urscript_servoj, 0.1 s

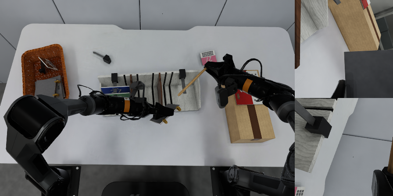R joints -16 83 -40 -91 -51 -36, 357 -214 251, 64 65 -42, 29 30 91, 16. L joints -37 109 -43 63 -54 -92, 226 -61 174, 3 -93 -37, -37 -35 86, 88. Camera -5 3 877, 37 -1 -93, 0 -100 1
servoj([-0.2756, 1.4484, -0.6933, -1.5952, -0.8968, -0.6257]) # right
rq_move(215) # right
servoj([-0.6388, 1.8972, -0.7513, 1.1068, -0.9346, -1.6009]) # left
rq_move(30) # left

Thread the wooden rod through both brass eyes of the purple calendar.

servoj([-0.2736, 1.4435, -0.6923, -1.6030, -0.9034, -0.6143]) # right
rq_move(255) # right
servoj([-0.5977, 1.8638, -0.7262, 1.1239, -1.0118, -1.6703]) # left
rq_move(134) # left
